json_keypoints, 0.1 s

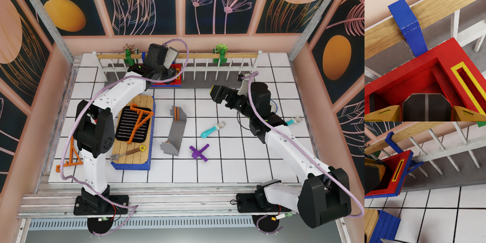R 360 -160 223, 80 47 -38, 22 -81 -55, 93. L 507 56 177, 69 -26 -67, -47 -87 -15, 31. Camera -164 1 945, 48 0 -88, -1 -100 0
{"right": {"points": [264.0, -215.8, 268.8, 347.6, -113.9, 254.2, 372.1, -205.3, 192.6]}, "left": {"points": [424.3, 87.3, 257.8, 495.1, 34.0, 173.0, 519.3, 78.2, 180.7]}}

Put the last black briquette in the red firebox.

{"right": {"points": [264.0, -215.8, 268.7, 347.5, -113.8, 253.9, 371.9, -205.3, 192.4]}, "left": {"points": [426.5, 86.6, 250.0, 499.1, 40.1, 164.4, 516.9, 72.9, 170.0]}}
